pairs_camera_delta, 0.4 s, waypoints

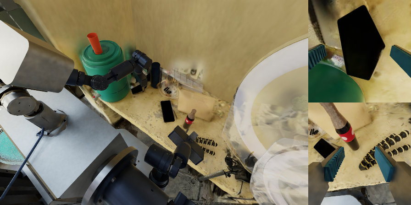R 188 164 698, 40 -13 91, 70 69 -21, 46. L -110 -137 1065, -3 46 89, 53 76 -38, 91. Camera 1427, 0 -54 -84

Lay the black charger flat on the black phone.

R: position x=+0 y=+0 z=+0 rotation rx=+0.1 ry=+0.0 rz=-0.1 grip=-1 | L: position x=-3 y=+8 z=-4 rotation rx=-5.6 ry=+1.1 rz=-0.3 grip=+1
